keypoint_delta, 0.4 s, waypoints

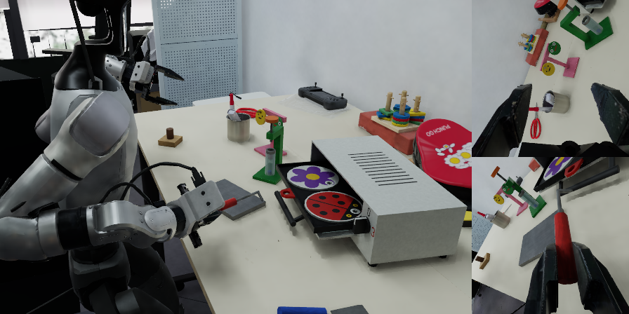R -39 437 708, 59 27 76, 46 66 -59, 15. L -149 308 1060, 94 35 0, -30 81 -50, 59. Camera 510, 0 42 91, 100 0 0

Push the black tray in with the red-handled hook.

R529457543513520484489507504 L500500500498504498501496502
